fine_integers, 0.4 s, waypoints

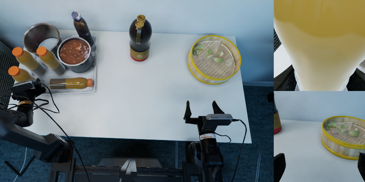R 181 -295 168, 97 -1 -25, 0 -100 6, 99. L 298 476 75, 89 23 -40, 27 -96 3, 60. Camera -8 -26 895, 32 -1 -95, 1 -100 1
18069,-29460,16814,24468,554,18997,9940,29832,47551,7513,-25053,-3608,-16409,6016

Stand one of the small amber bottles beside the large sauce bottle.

18069,-29461,16817,24467,554,18997,9940,29720,47487,9715,-25072,-3410,-16314,2026
